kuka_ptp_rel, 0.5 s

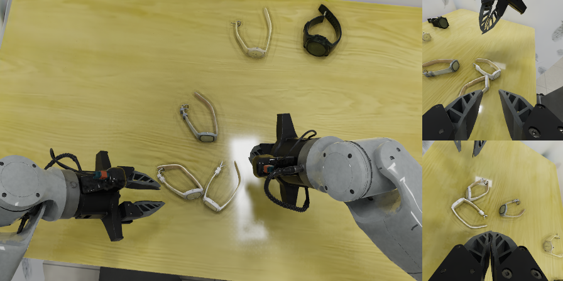R joints -90 -41 72 -132 -17 29 67, 315 -91 106, 25 51 -82, 94 8 34, 0. L joints 113 -50 -91 -129 -2 34 -68, 247 83 95, 12 -75 -65, -96 -26 12, 25. Camera 89 -16 988, 28 1 -96, 2 -100 0

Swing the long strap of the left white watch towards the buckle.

END
